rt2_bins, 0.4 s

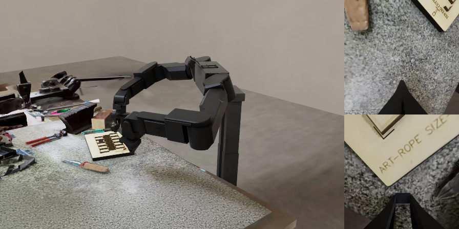R 567 -207 14, 8 16 -98, 91 -42 0, 21. L 506 271 98, 5 -32 -95, -59 -77 23, 0. Base. Camera 497 1674 775, -11 -93 -34, -99 12 0

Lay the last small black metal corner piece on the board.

0 126 128 130 127 130 128 255 128 128 128 128 128 128 255 128 128 128
